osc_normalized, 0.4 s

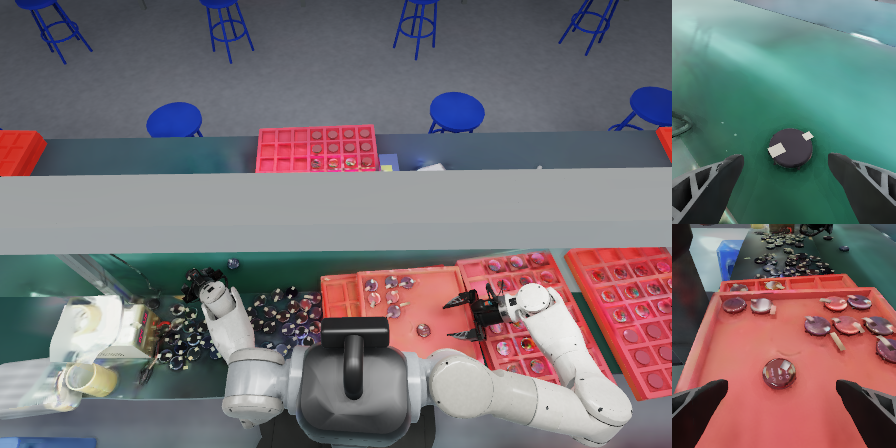R 230 -298 152, 0 82 -58, 100 0 0, 82. L 429 529 43, 58 58 -57, 71 -71 0, 63. Camera -170 23 1340, 53 1 -85, -1 -100 -2

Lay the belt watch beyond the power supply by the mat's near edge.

[0.000, 0.000, 0.000, 0.000, 0.000, 0.000, -1.00, 0.119, 0.096, -0.112, 0.001, 0.003, 0.002, -0.55]
